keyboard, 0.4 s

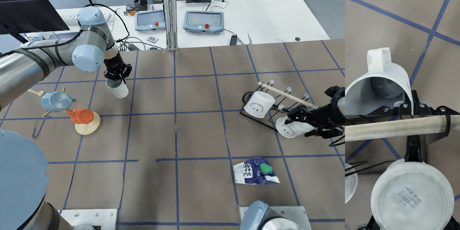R 455 556 185, -12 99 4, 80 12 -58, 79. L -274 575 453, -3 100 -2, 92 4 40, 5. Camera 697, -4 91 41, 100 5 0

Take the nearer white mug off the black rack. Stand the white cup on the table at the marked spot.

R> d8 f1 s2 i2 q18 l1 x40 L> d31 r1 s35 e8 x5
